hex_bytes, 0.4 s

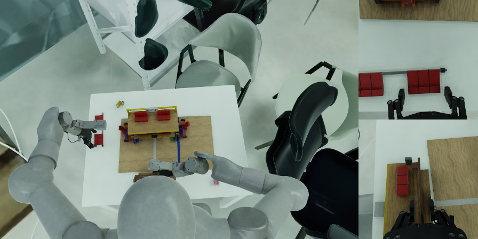R -113 1218 251, -71 71 0, 0 0 100, 24. L -435 1252 443, 27 96 3, 11 0 -99, 70. Camera 1278, 0 92 40, 100 1 0

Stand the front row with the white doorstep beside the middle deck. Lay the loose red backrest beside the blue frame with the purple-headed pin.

7FC7FE8668177FF7F2FFF7FD7FE8668177FF806933
